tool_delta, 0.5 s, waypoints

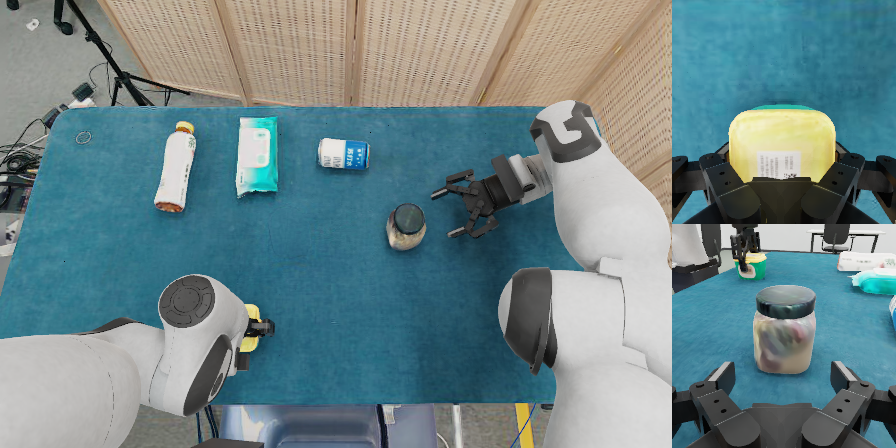R 233 820 340, -89 38 -27, -30 0 96, 85. L -189 840 94, 0 100 -1, -100 0 0, 66. Camera 876, 0 93 36, 100 0 0

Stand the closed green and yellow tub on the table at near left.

R502499499500500501500 L500500498500500499460
